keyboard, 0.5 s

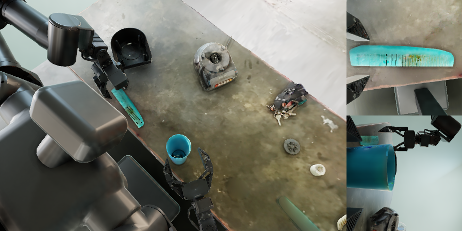R 27 767 181, -30 -2 95, 95 -2 30, 103. L -221 824 424, 6 99 -11, -79 -2 -61, 61. Camera 845, 0 93 36, 100 0 0

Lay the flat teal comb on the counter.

R> d16 r52 s55 q1 x1 L> a2 r57 w7
